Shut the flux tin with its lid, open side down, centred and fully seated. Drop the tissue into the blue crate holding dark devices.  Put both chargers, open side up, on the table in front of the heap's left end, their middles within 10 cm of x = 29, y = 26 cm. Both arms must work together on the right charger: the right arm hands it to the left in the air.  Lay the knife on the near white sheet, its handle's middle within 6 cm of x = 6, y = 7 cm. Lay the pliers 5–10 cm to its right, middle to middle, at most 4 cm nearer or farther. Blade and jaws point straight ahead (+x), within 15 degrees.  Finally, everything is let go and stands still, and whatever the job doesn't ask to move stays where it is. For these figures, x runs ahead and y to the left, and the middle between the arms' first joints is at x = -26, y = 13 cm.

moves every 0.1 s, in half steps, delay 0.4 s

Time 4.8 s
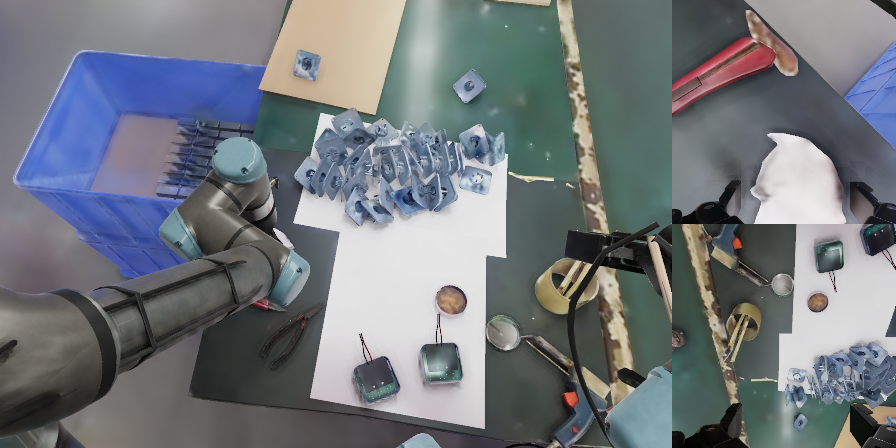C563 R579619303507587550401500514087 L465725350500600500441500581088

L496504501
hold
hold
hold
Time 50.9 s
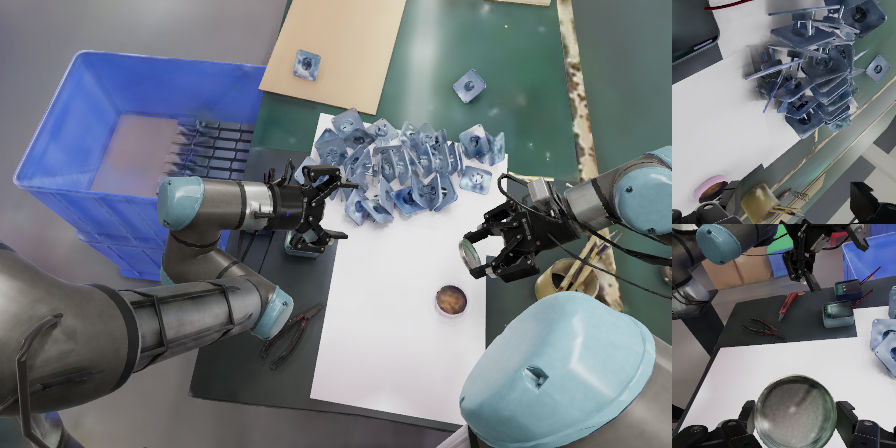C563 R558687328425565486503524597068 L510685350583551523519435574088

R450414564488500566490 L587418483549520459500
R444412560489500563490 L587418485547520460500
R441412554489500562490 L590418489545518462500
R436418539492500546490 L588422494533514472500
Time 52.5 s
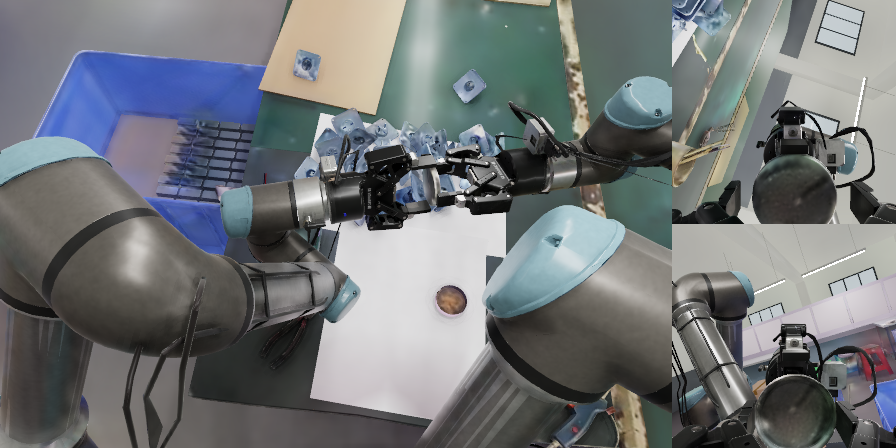C563 R537655346402500482483531594068 L542656347598500517495405531088

L498502501499500502460
L500504500499500502460
L500504500499500502460
hold
L498502501500500500460
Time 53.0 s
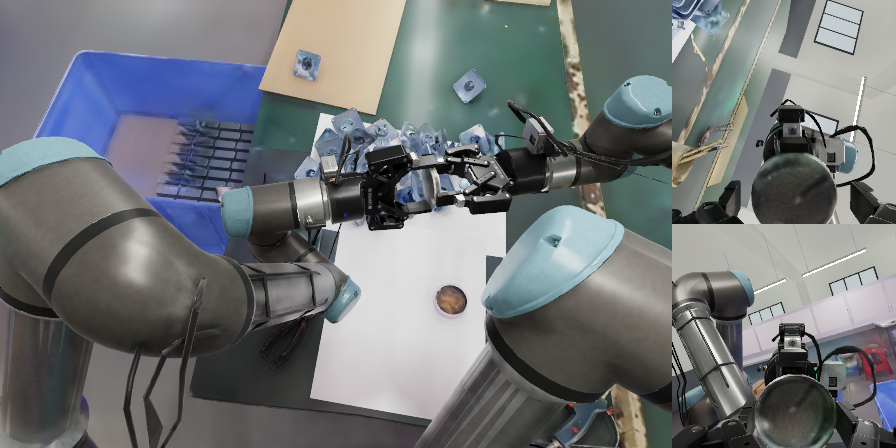C563 R537655346402500482483531594068 L542655347598500517494405530088

L498498501500500500460
L500498500502500499460
L500498500502500499460
hold
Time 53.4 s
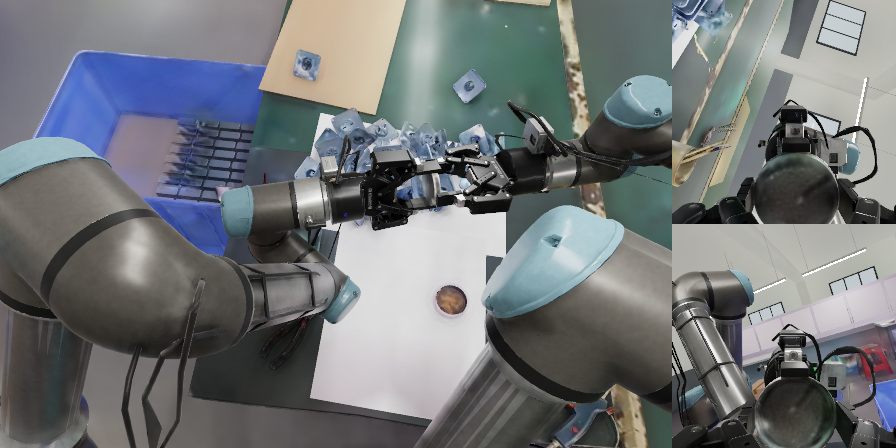C563 R537655346402500482483531594068 L542656347599501517495405531068

hold
R500500500500500500520
R502500499500500500520
R502500499500500500520
R504500499500500500520
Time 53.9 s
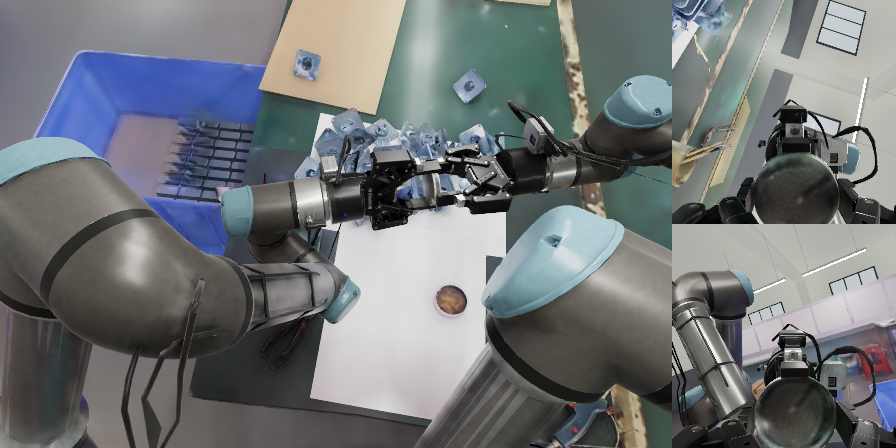C563 R537655346402500482483531594068 L542656347599501517495405531068

R515488502500500500514
R528476504
R541462507
R551454510
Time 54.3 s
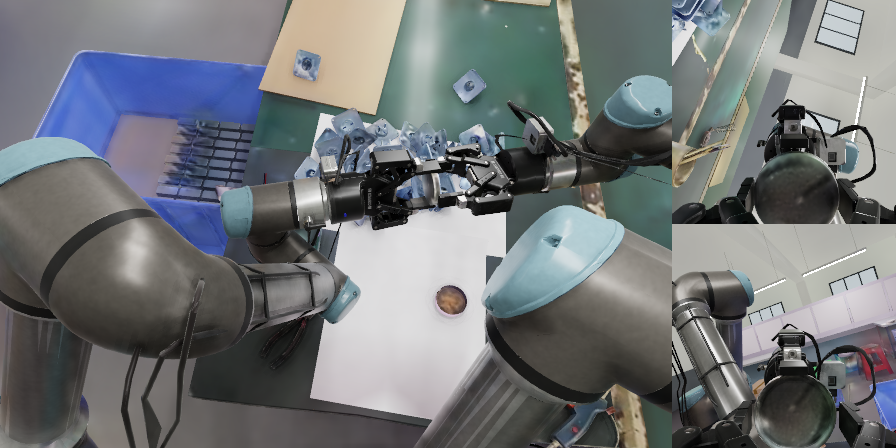C563 R537655346402500482483531594080 L542656347599500517495405530068

R542462509
R531474506
R518484503
R509492502
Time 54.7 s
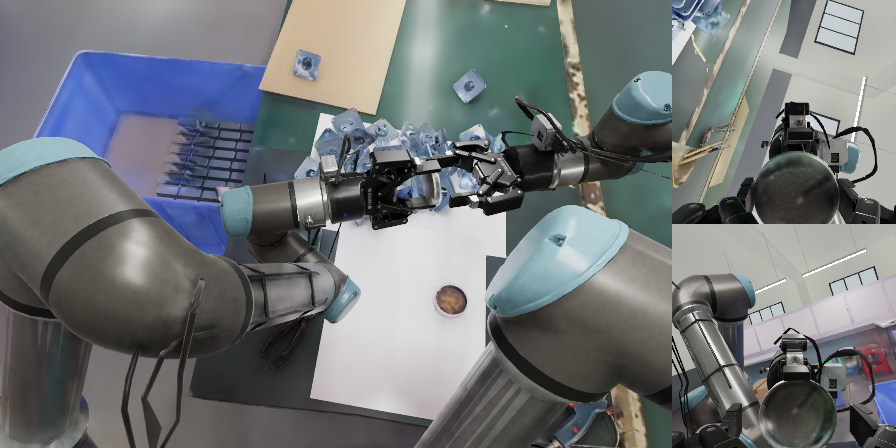C563 R540653346402500482483531594087 L542655347599500517495405530068

R504496501
hold
hold
R500496494503498497500
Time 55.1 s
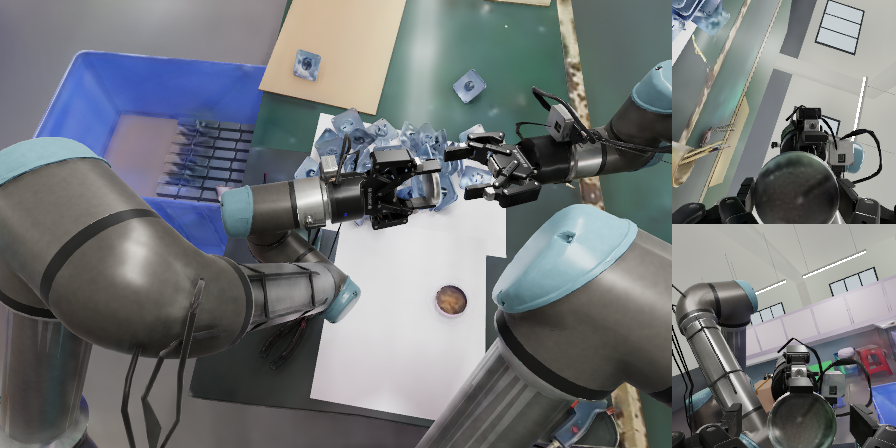C563 R544649347402500482483531594087 L542656347599500517495405530068

R501486475514492490500
R506472448531482477500
R513454415549472461500
R526444388566460441500
R544438369578452424500
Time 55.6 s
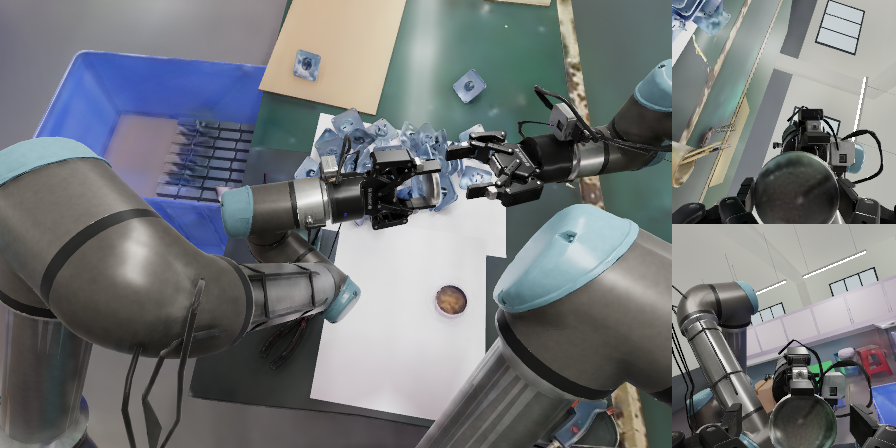C563 R544649347402500482483531594087 L542656347599501517495405530068

R565432363588446406500
R589426366589446391500
R612412376590448378500
R629394390586456371500
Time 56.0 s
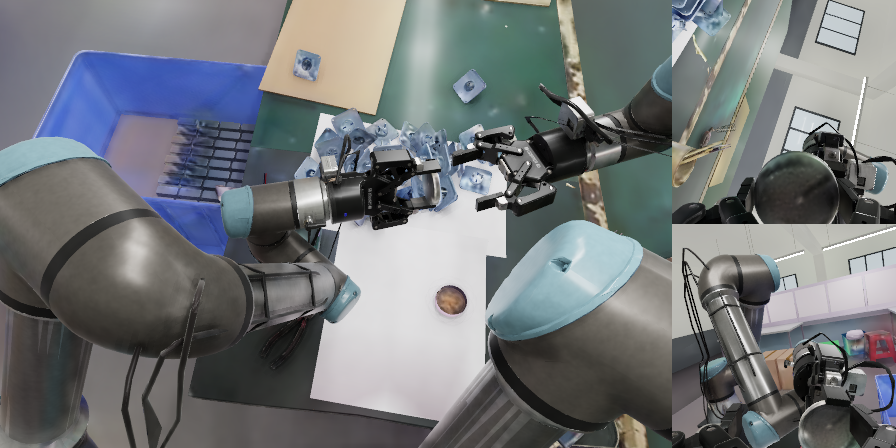C563 R545645340404514475478519596087 L542656347599501517495405530068

R639374404581466369500
R635358413574476373500
R622350424564486384500
R602360433553492404500
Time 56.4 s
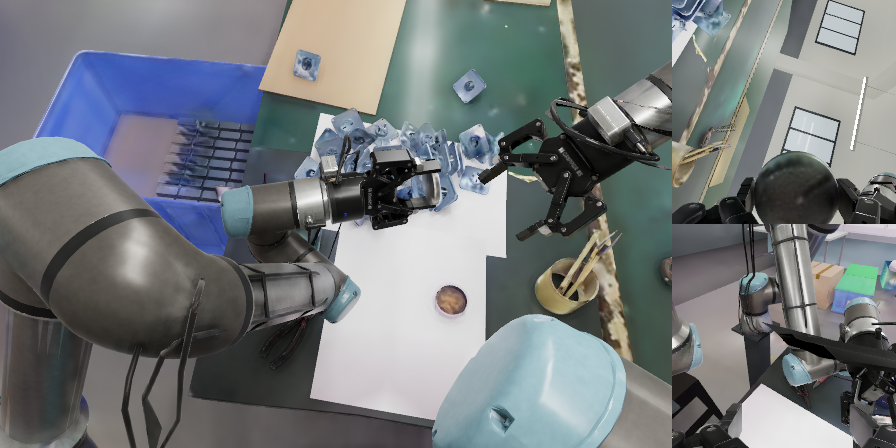C563 R555635322431565470456496590087 L542656347599501517495405530068

R572386448538496429500
R546422464524498454500
R525454478515500473500
R511476488508500485500
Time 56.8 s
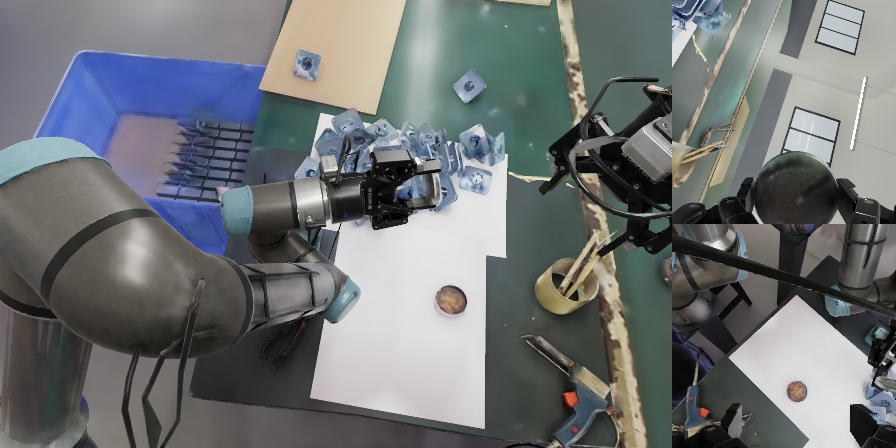C563 R571620311477597490443495582087 L542656347599500517495405530068

R505488495504500493500
R501494498
hold
hold
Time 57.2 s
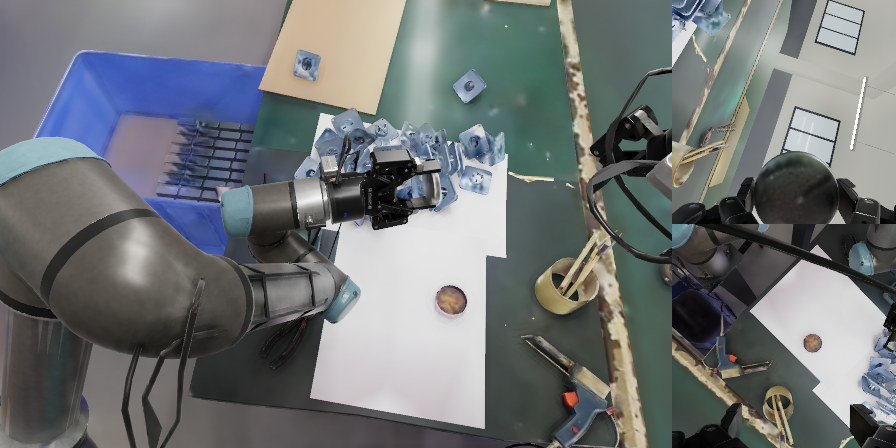C563 R578609306501600502441499581087 L542656347599500517495405530068

hold
L502502501
L511508503502500506490
L522518504505498511490
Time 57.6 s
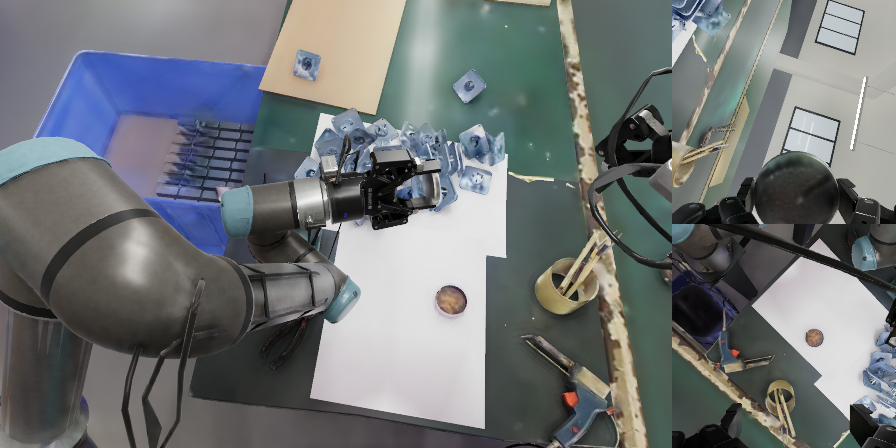C563 R579608305503600504441499581087 L542656347599500517495405530068

L539530505508498521490
L554542505515498529490
L568556504519498538490
L577572499525500549490
L583590491531504558490
L584606480536508567490
L578620467540516576490
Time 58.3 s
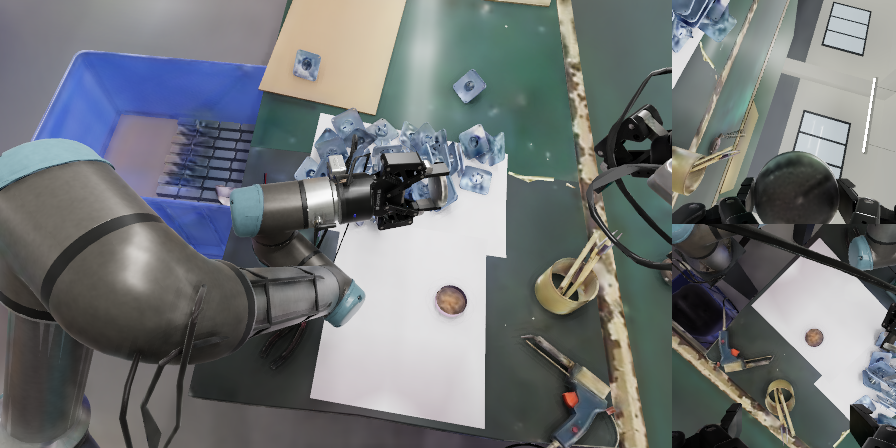C563 R579608305503600504441499581087 L546659347598507518502404527068

L570632453547524582490
L555640438548532588490
L539644426551542591490
L519642415552550593490
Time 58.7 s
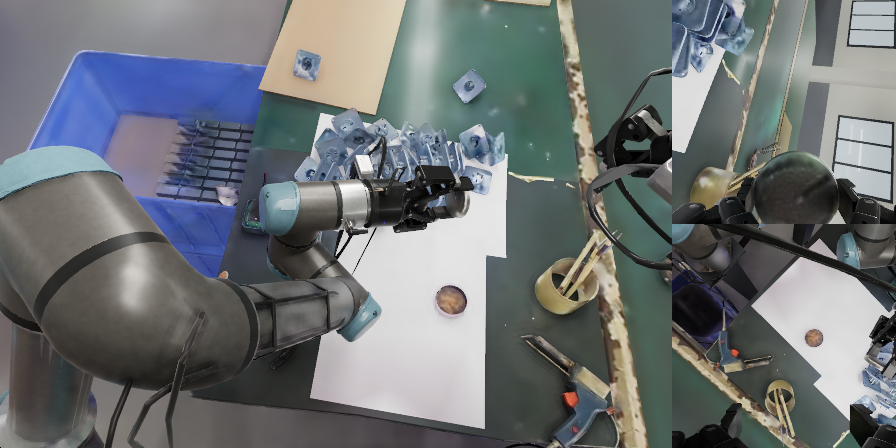C563 R578608305503600504441499581087 L556669347594527519524404516068

L499638409552558595490
L481628404550564594490
L464616404547570593490
L450602406544572587490
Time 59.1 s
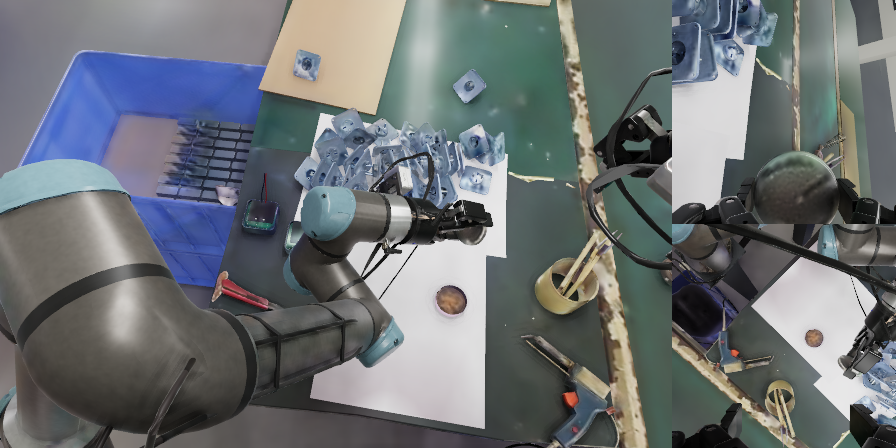C563 R579608305503600504441499581087 L563684341584552518553416496068

L442586413538574583490
L436572421532572576490
L436556431528566567490
L440542442523558558490
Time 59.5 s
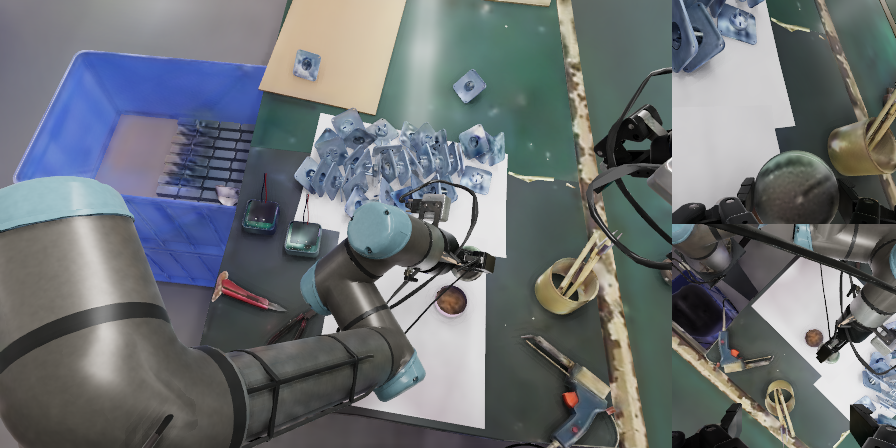C563 R579608305503600504441499581087 L563702329558580514578451461068

L449528454518548547490
L462518467512536534490
L476510480508522521490
L484504488503512512490
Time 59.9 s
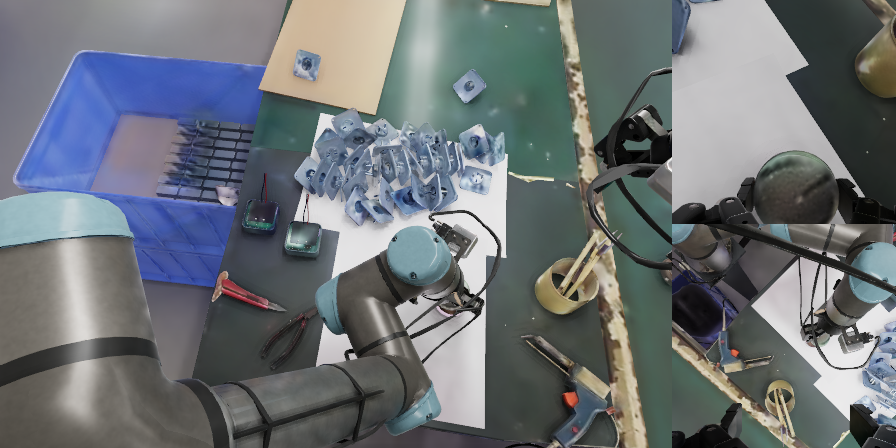C563 R579608305503600504441499581087 L556712319533593513573484433068

L492502494502506506490
L495500497
hold
hold
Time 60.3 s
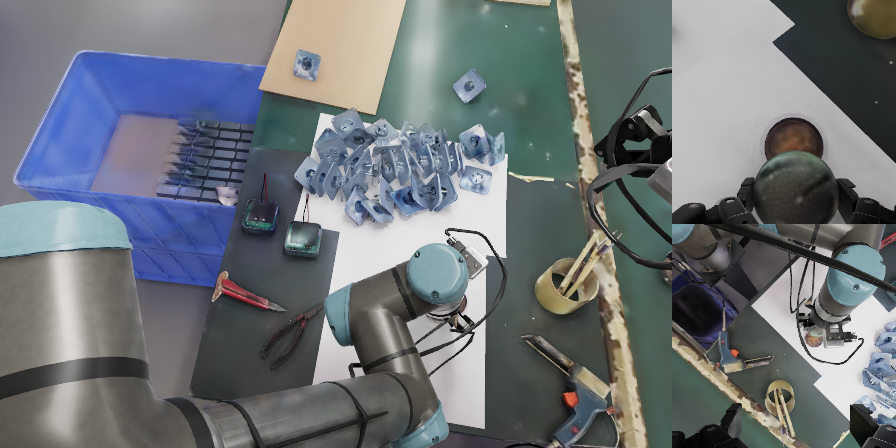C563 R579608305503600504441499581087 L551715315520597515562499422068

hold
hold
L510504505
L520508513
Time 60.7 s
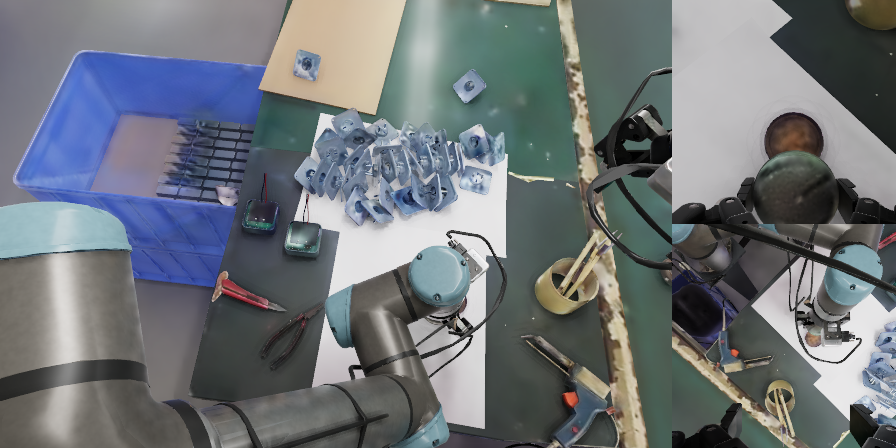C563 R579608305503600504441499581087 L550715314519597515561500420068

L528512519
L524512518
L524516518
L522520519
L522522519
L522522519
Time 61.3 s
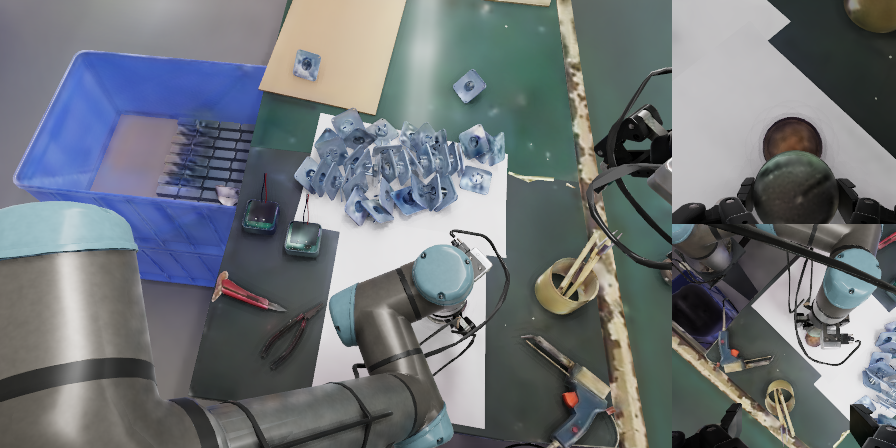C563 R579608305503600504441499581087 L552715315519597515560500420068

L521522517
L518518513
L513518511
L511518509
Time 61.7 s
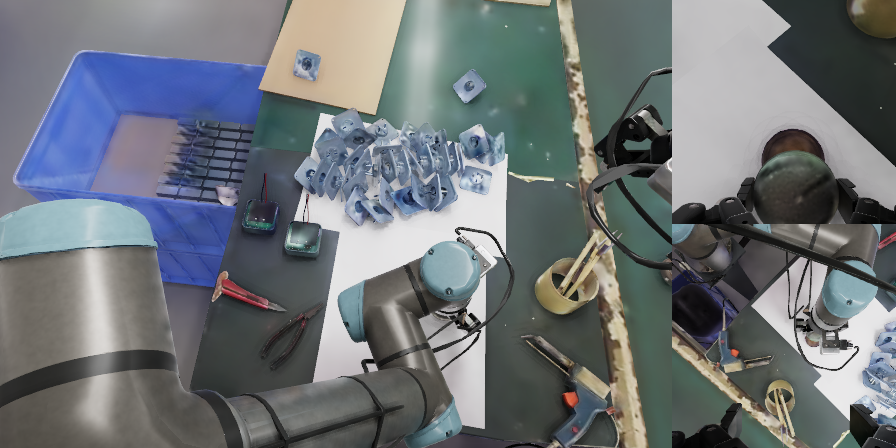C563 R579608305503600504441499581087 L554717317519597515560500420068

L510518507
L509518508
L506514507
L505510505
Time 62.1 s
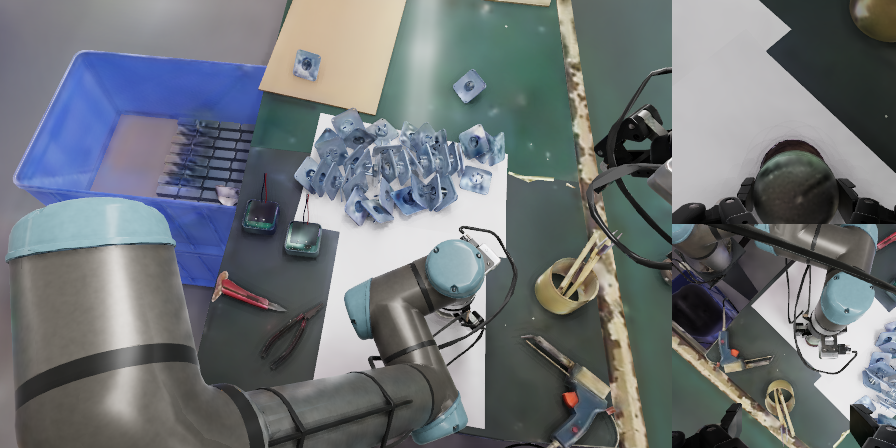C563 R579608305503600504441499581087 L556720318519597515560500420068

L506506507
L509504508
L511502509
L511502509
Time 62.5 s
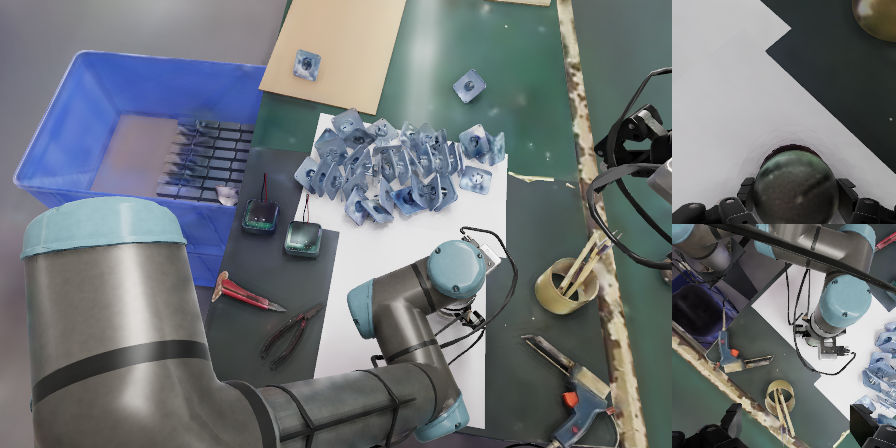C563 R579608305503600504441499581087 L557721319519597515560500420068

L509502508
L506506507494500508490
L504508505489500513490
L501510504485500519490
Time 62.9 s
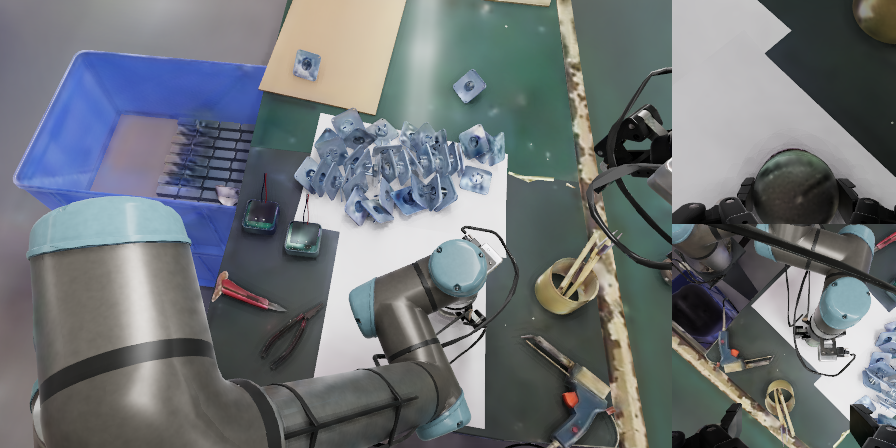C563 R579608305503600504441499581087 L558722320519597515560500420068

L501508502485500519490
L498508501487500518490
L498510501490500515490
L498510501491500513490
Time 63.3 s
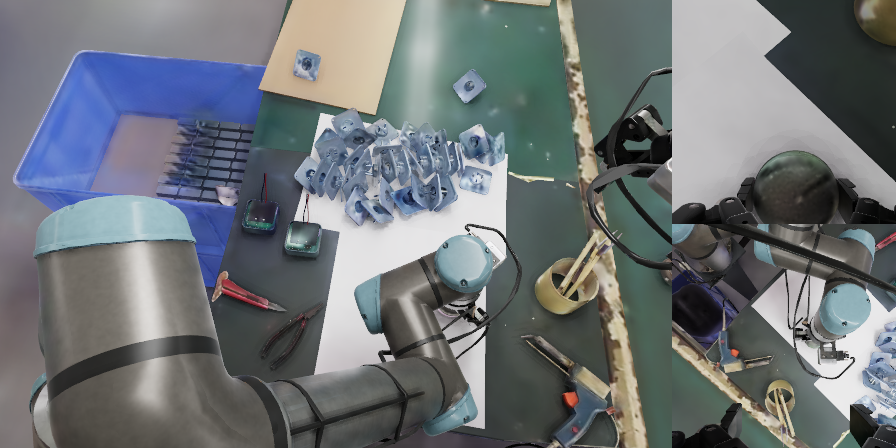C563 R579608305503600504441499581087 L559722320516598513560500420068

L498510501491500511490
L498510501491498511490
L498510499491498511490
L498510499491498511490
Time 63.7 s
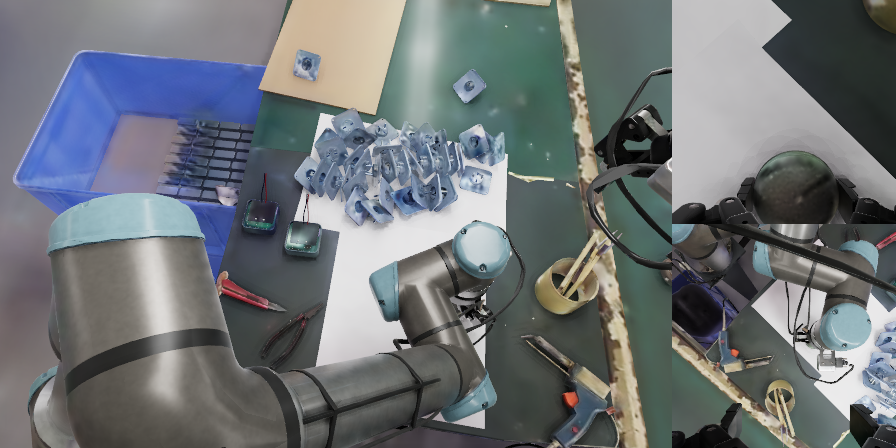C563 R579608305503600504441499581087 L559723320510599508560500420068

L498512499491500511490
L498510501493500510490
L498508501496500507490
L499506502
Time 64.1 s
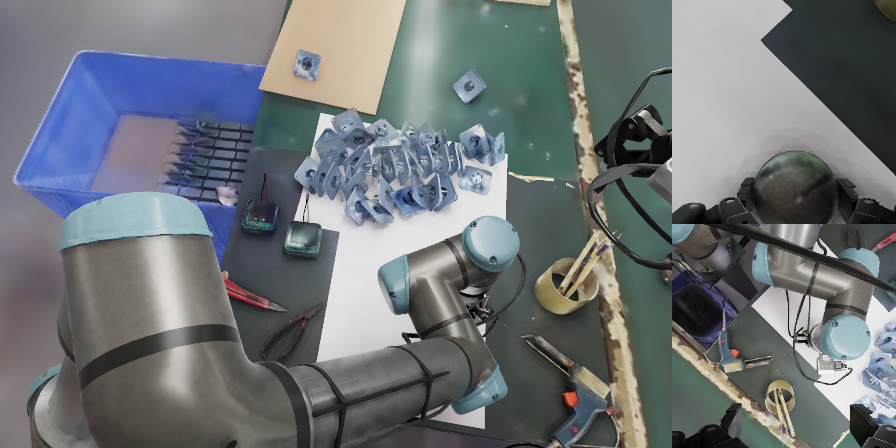C563 R579608305503600504441499581087 L558724320504600504560500420068

L499504502
L499504502
L499504502
L501504502
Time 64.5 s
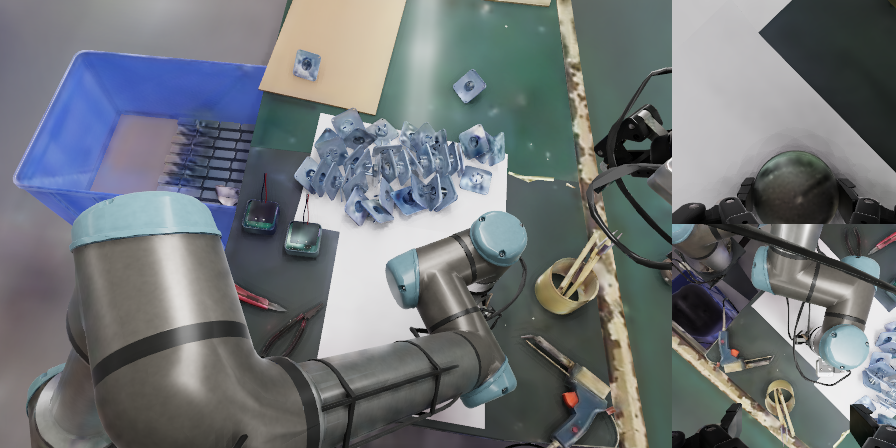C563 R579608305503600504441499581087 L558724320500600501560501420068

hold
hold
L498502501500500500520
L498500501500500500520
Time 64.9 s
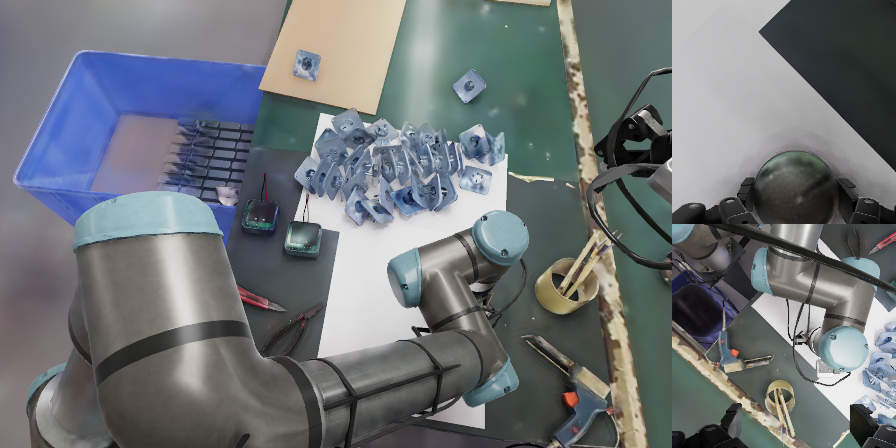C563 R579608305503600504441499581087 L558725320499600500560501420068

L498500501500500500520
L498498501500500500520
L498496501500500500519
L498494501
L496472501499498498500
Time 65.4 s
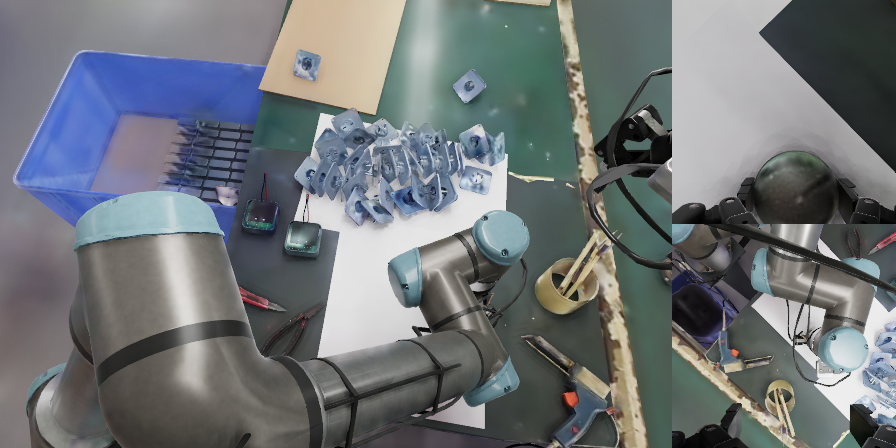C563 R579608305503600504441499581087 L558725320499600501560501420068

L492448500499496498500
L473428501499486498500
L459416501499476498500
L461432501500478500500
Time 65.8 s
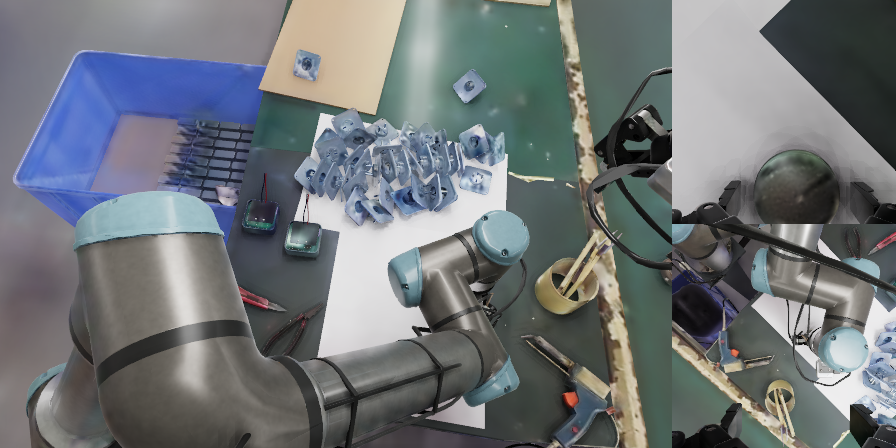C563 R579608305503600504441499581087 L558725320499600500560501420088

L469452501500482500500
L481472499500490500500
L490486501
L494492500
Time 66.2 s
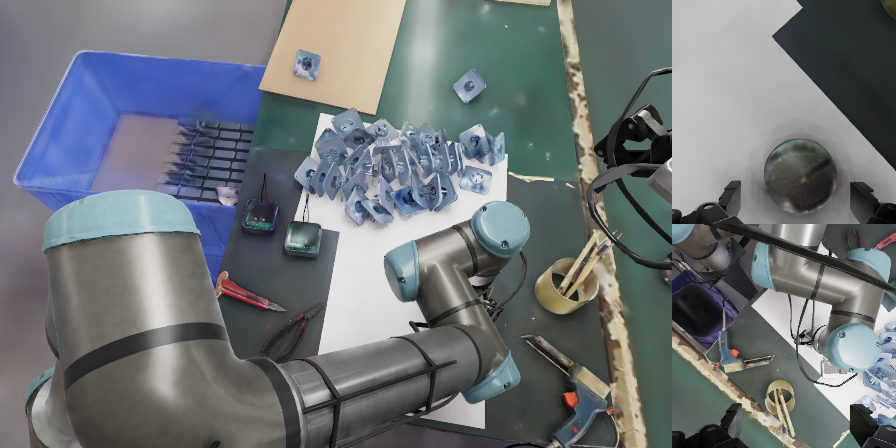C563 R579608305503600504441499581087 L556719320499600500562501422088

L498496501
hold
hold
L496500501500498500500
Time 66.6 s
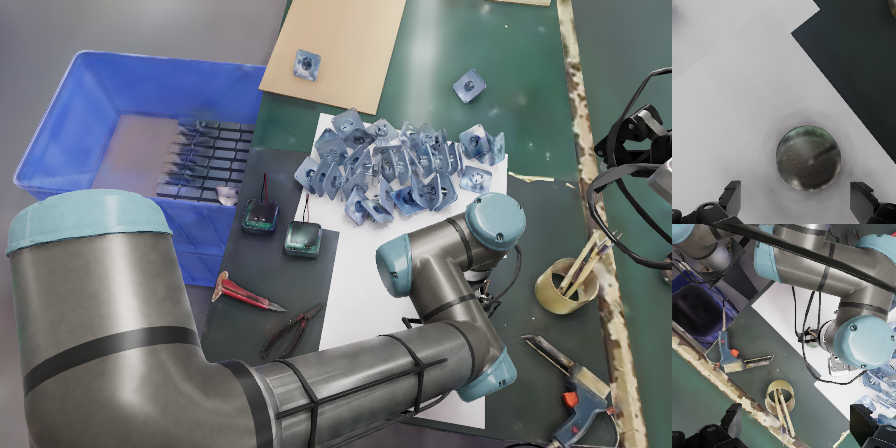C563 R579608305503600504441499581087 L553713320499600500568501426088

L485500506500490500500
L468500513500480500500
L448500521500466500500
L425500528500452500500
L402502534500440500500
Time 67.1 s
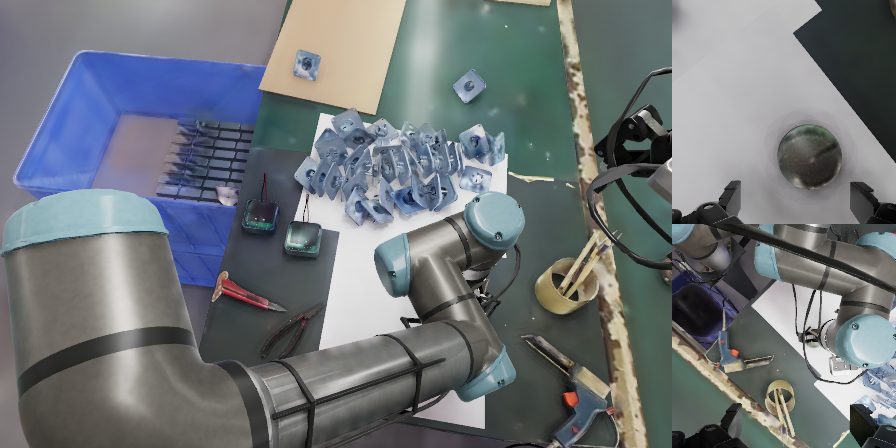C563 R579608305503600504441499581087 L552713320499600500568501427088

L379502537500426500500
L361504538499416498500
L344506536499406498500
L331506534499398498500
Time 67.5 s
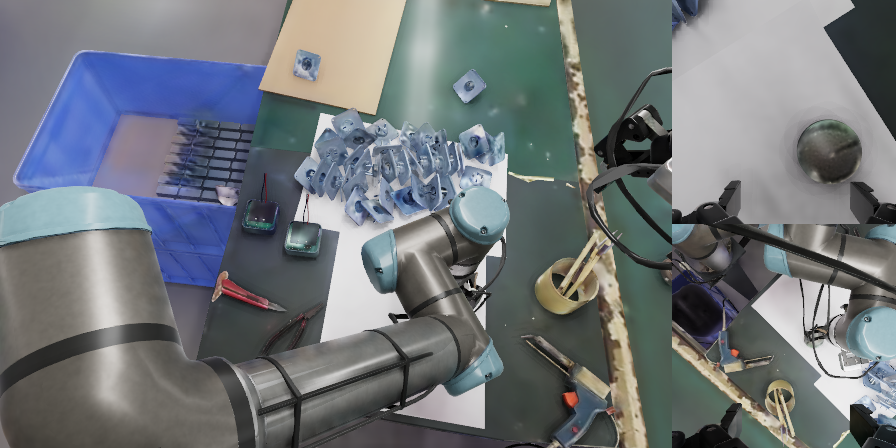C563 R579608305503600504441499581087 L546712322499600500577501436088

L318508527500390500500
L310510521500386500500
L306512512500382500500
L306514504500382500500
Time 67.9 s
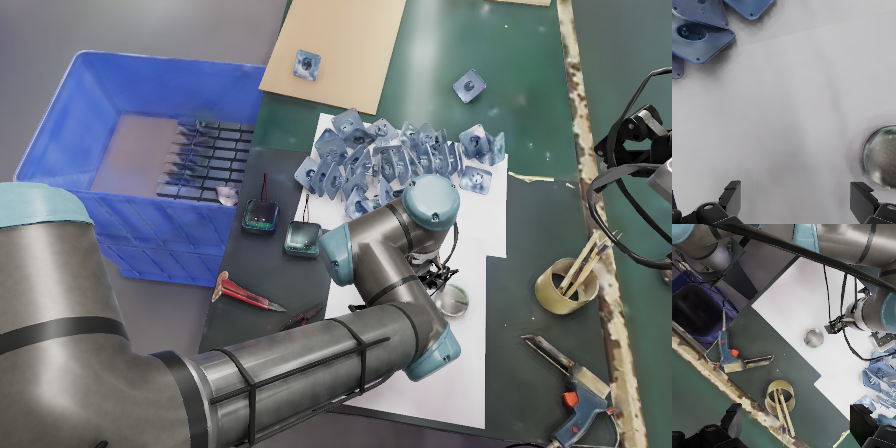C563 R579608305503600504441499581087 L530713327499600500594501466088

L307516495500382500500
L313518485500384500500
L319518477500388500500
L330520472500392500500
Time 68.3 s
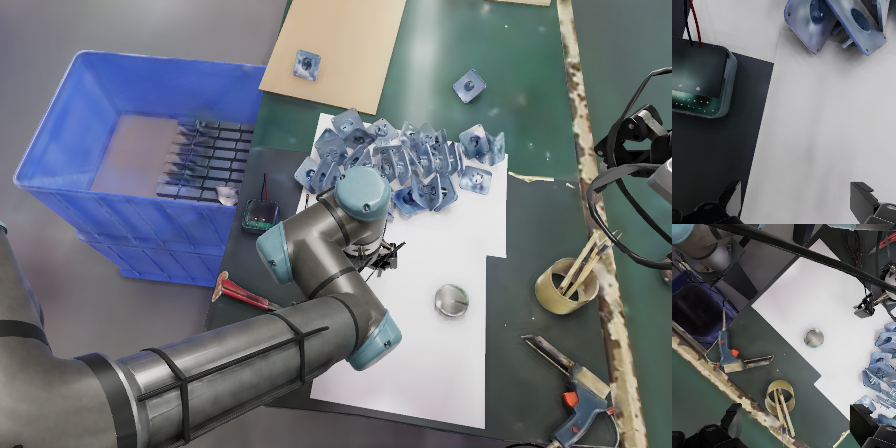C563 R579608305503600504441499581087 L507714330500600499599501512088

L343520468500400500500
L359518466500408500500
L377518464500418500500
L397516467500430500500
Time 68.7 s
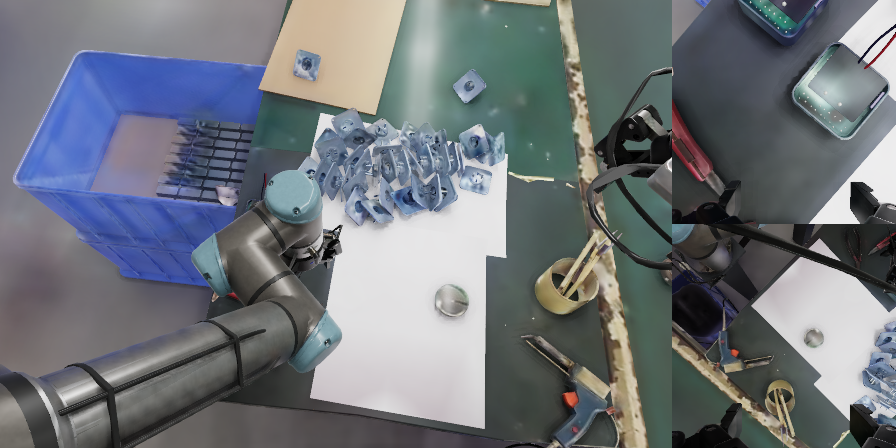C563 R579608305503600504441499581087 L484716329500600499582501558088

L419512471500444500500
L442510479500460500500
L465506487500476500500
L481504493500486500500
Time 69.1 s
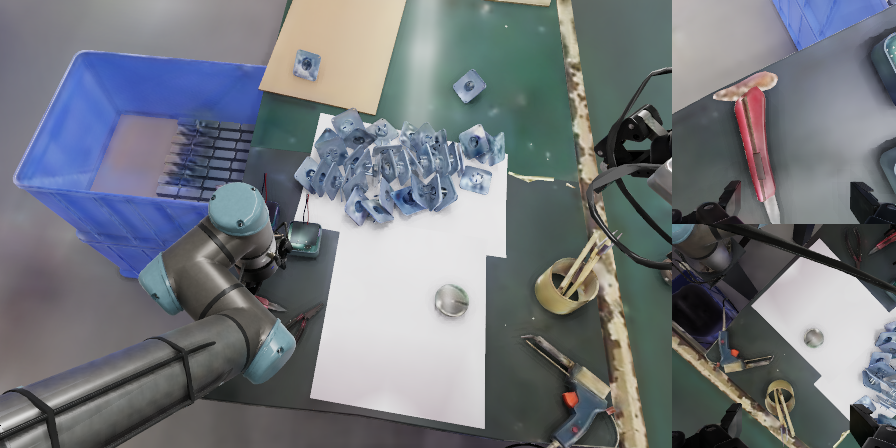C563 R579608305503600504441499581087 L466718325500600499553501585088

L491502496500494500500
L496502499
hold
hold
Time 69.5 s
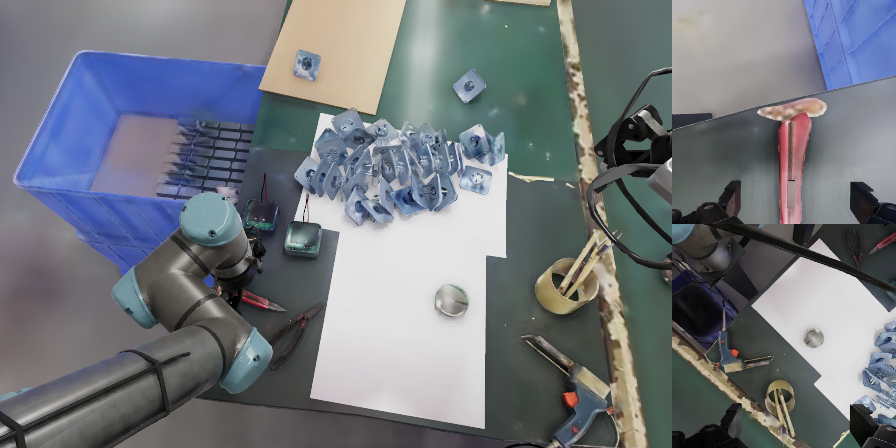C563 R579608305503600504441499581087 L459719322500600499537501593088

hold
hold
L500504500500500500464
L499508502500500500464
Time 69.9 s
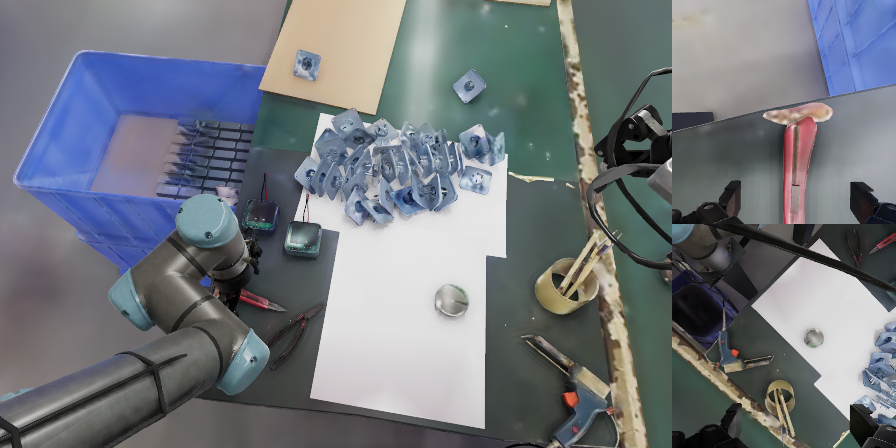C563 R579608305503600504441499581087 L457719322500600499534501594088

L497510503500502500464
L495510504
L494510502500502500475
L494508502500502500490
L494508502
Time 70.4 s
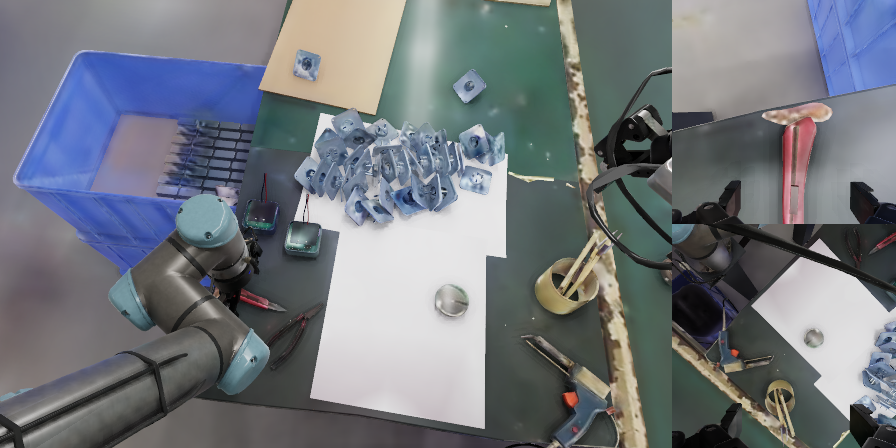C563 R579608305503600504441499581087 L457720322500600499534501594082

L494508502
L494508502
L496508501
L496508501
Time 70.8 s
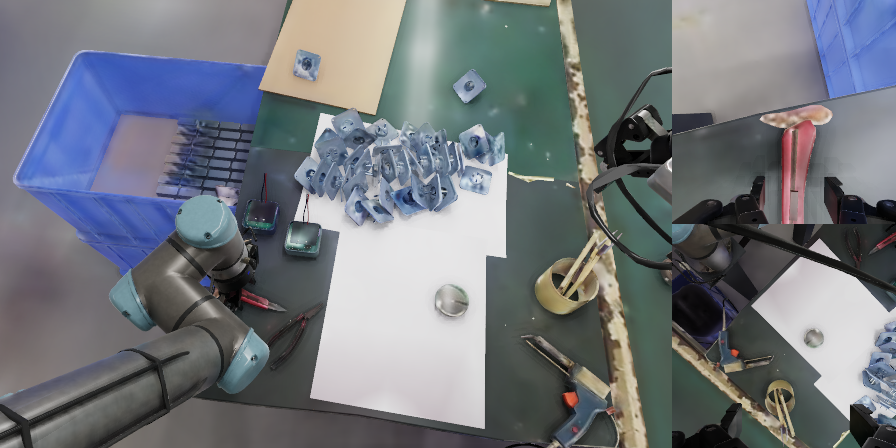C563 R579608305503600504441499581087 L457721322500600499535501594052

L497506503
L497506503
L497506503
L496506501
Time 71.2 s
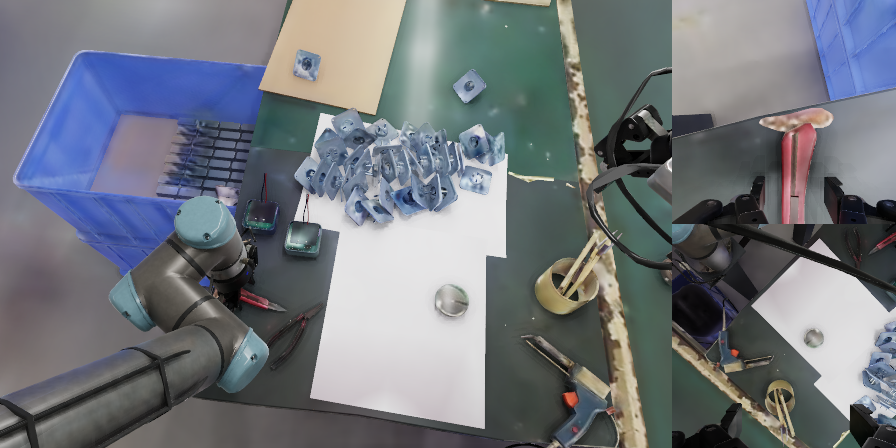C563 R579608305503600504441499581087 L456722322500600499535501594052

L496506501
L496506501
L496506501
L496504501
